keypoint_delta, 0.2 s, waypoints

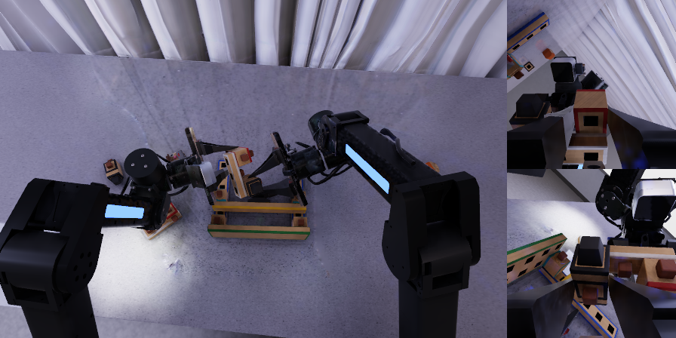R -5 573 234, -92 32 -25, -39 -58 71, 33. L -51 558 291, 94 3 35, -25 -61 75, 35. Camera 709, -2 91 42, 100 2 0

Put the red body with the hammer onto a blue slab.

R501500500494490511506508489 L501500500504513489495491515
